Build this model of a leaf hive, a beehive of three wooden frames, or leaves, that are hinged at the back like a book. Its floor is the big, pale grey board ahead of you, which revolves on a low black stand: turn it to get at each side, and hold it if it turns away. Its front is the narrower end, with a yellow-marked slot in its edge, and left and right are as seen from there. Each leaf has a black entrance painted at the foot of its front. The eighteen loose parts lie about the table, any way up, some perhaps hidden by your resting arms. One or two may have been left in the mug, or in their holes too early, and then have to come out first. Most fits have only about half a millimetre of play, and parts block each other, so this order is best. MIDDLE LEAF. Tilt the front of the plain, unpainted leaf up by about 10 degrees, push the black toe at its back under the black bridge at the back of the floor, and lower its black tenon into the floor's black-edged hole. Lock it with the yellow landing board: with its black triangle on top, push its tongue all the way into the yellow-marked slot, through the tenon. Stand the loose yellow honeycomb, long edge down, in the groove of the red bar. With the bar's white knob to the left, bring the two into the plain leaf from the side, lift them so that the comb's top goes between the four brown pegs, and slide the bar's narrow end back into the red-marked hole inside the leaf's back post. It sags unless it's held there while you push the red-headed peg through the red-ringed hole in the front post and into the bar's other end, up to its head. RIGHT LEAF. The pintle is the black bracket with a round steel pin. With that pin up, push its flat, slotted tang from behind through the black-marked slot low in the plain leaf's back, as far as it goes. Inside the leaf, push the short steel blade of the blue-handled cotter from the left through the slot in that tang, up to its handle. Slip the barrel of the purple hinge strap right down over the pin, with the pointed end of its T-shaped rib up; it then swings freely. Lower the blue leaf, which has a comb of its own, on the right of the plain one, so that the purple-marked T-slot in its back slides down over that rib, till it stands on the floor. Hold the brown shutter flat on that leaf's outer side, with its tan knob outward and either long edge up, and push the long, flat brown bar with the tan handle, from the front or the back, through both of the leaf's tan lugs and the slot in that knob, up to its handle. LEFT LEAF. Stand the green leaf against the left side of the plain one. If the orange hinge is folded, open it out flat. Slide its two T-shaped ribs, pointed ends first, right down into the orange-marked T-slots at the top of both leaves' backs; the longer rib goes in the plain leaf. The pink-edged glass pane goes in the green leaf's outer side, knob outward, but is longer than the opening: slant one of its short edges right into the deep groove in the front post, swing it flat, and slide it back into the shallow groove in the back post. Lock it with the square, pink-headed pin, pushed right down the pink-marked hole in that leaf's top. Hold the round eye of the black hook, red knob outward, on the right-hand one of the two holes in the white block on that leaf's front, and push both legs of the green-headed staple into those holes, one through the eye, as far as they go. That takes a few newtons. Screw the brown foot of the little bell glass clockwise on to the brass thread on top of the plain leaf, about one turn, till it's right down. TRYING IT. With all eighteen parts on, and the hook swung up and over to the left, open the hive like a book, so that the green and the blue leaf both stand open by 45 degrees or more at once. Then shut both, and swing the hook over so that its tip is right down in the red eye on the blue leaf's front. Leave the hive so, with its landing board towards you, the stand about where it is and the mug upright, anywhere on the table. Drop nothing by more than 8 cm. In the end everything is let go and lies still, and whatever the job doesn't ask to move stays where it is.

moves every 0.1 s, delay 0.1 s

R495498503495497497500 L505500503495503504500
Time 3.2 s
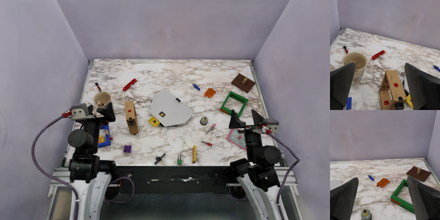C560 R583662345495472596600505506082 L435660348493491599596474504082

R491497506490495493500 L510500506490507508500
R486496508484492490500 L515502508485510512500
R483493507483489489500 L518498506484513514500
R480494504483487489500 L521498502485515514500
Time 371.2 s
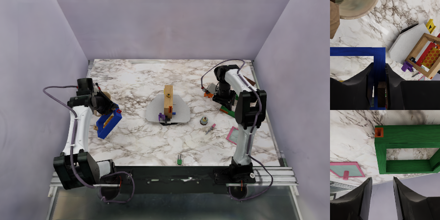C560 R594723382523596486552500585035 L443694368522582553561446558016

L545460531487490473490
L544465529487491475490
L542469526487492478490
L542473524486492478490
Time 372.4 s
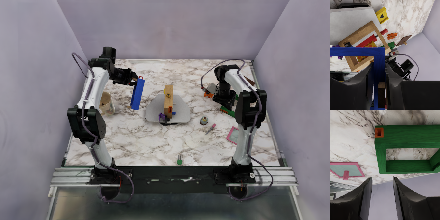C560 R594723382523596486552500585035 L471686397548581534518453587016

L539494509482493482490
L539499506480492482490
L540504506477491481490
L541509506476491480490
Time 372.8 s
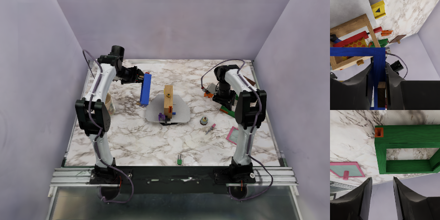C560 R594723382523596486552500585035 L479690402553581525506466594016

L531515498476491480490
L521514494479491481490
L514509491483493483490
L510508489485494484490
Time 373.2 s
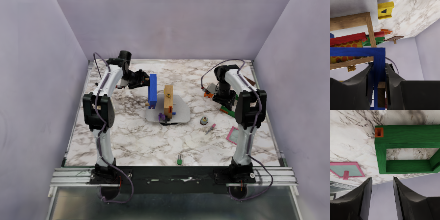C560 R594723382523596486552500585035 L484701402560579515495486599016

L508502490488495485490
L508501490490496486490
L507493492493497488490
L509487496495498489490
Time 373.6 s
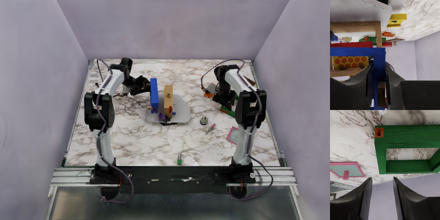C560 R594723382523596486552500585035 L485708399563577510491495599016

L511484498497499490490
L513485498497499491490
L514488496497500491490
L515490495496500491490
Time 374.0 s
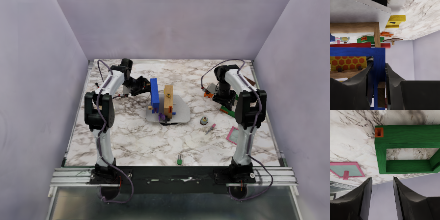C560 R594723382523596486552500585035 L486707401564576512488494599016

L516492494496500491490
L516491494496501492490
L515489493496501492490
L514487492496502492490
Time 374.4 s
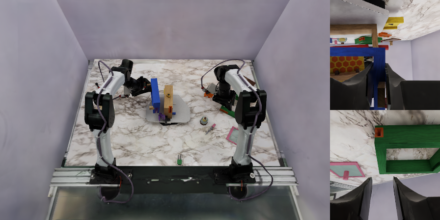C560 R594723382523596486552500585035 L487709401564576513487494599016

L512488492496502492490
L512488492496502492490
L512488492496502492490
L511489492496502493490
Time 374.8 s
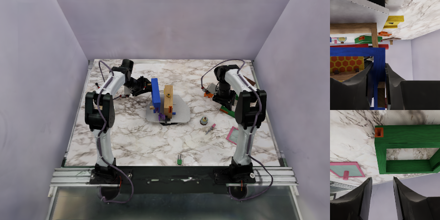C560 R594723382523596486552500585035 L487708401565575513487494599016

L509490493496501494490
L506492495497501496490
L502494497498500497490
L500496499
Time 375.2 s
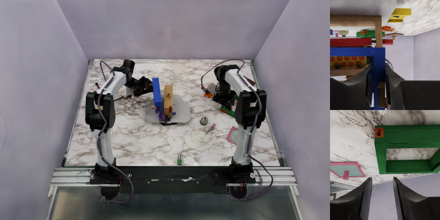C560 R594723382523596486552500585035 L490707399569572509488499599016

L499497501
L499497501
L499498502
L499498502
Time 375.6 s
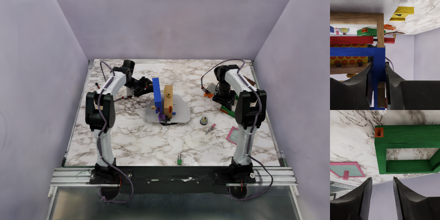C560 R594723382523596486552500585035 L490706399570571509488499599016

L499498502
L499498502
L499498502
L499498502
L499498502
L499498502
L499498502
L499498501
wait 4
L498500499500498501490
L498501499500497501490
L498501498500496501490
L498502497500496501490
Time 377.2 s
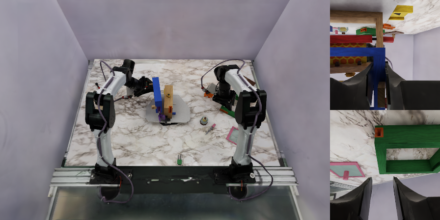C560 R594723382523596486552500585035 L490705400570571510487499599016

L497503496500496501490
L498505497500496502490
L498507497500497502490
L498507498
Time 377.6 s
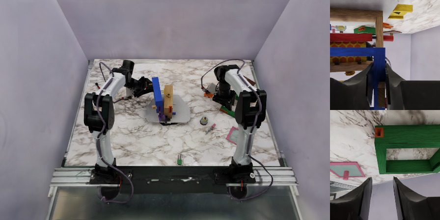C560 R594723382523596486552500585035 L490705399570571512484500599016

L499506498
L499506498
L499506497
L499506497
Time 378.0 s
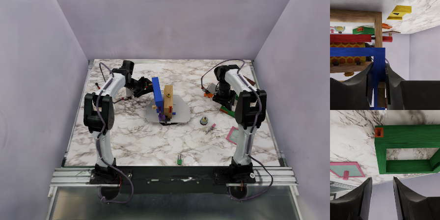C560 R594723382523596486552500585035 L490706399570571513483499599016

L499505497
L500502499
hold
hold
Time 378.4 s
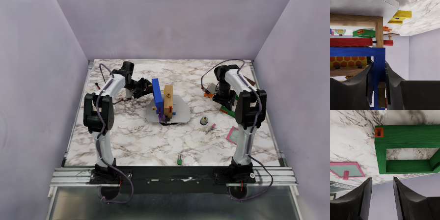C560 R594723382523596486552500585035 L489707399568572513482499598016

hold
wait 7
L500501499
L500502498499499500490
L500503498
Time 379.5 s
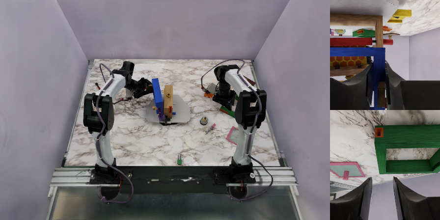C560 R594723382523596486552500585035 L489707399568572513482499598016

L501503499
L501501501
L501500502
L500501502
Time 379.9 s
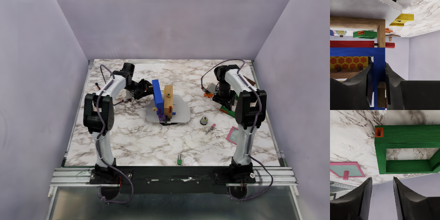C560 R594723382523596486552500585035 L489709398568572512482501598016

L500501502
L500502502
L500502502
L500503502
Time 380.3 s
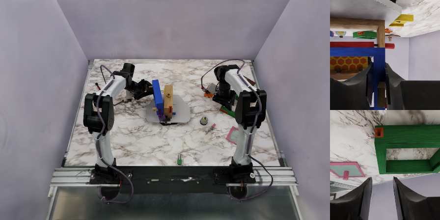C560 R594723382523596486552500585035 L490709398568572513482500598016

L500504501
L500503501
L500503501
L500502501
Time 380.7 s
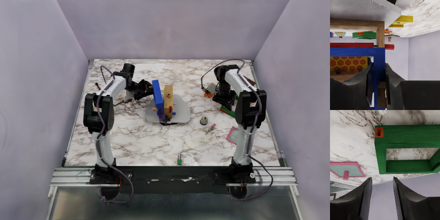C560 R594723382523596486552500585035 L490710398568572513481500598016

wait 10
L500500502
L500500502
L500500503
L500501503
L500502503
L500503503
L500504503
L500505503
L500506503
L500507503
L499508503
L499509503
L499511503
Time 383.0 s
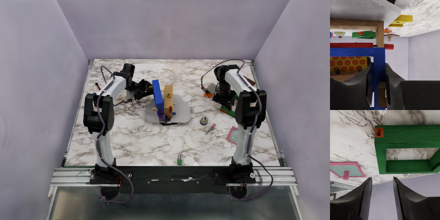C560 R594723382523596486552500585035 L490710398569571513481500598016

L499512503
L499512503
L499512502
L499510501
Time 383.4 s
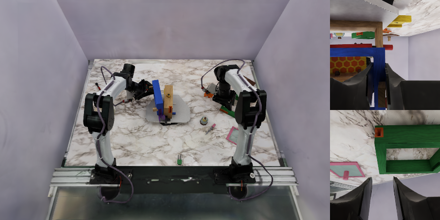C560 R594723382523596486552500585035 L490710399569571514481498598016

L499509501
L499509501
L499508501
L499507501
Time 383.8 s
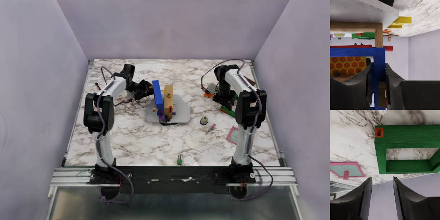C560 R594723382523596486552500585035 L490712399569571514482499598016

L499503501
hold
L499497501
L499497501
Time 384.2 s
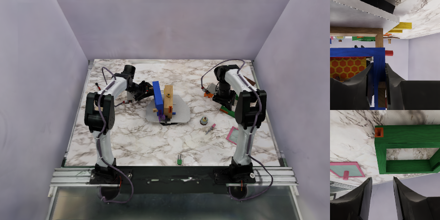C560 R594723382523596486552500585035 L490713399568572513482500598016

L499497500
L499497501
L499497500
L499497500
L499497500
L500498500
L500498500
L500498500
L500498500
L500498500
L500498500
L500498500
L500498500
L500498500
L500501501
L500504500
L500505500
L500508500
L500511501
L500512500
L500515500
L501518500
L500519500
L500521500
L500524500
L500524500
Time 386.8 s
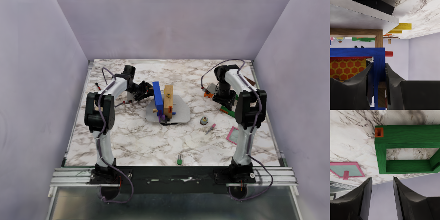C560 R594723382523596486552500585035 L490714399568572514482499598016

L500525500
L500525500
L500525500
L499525500
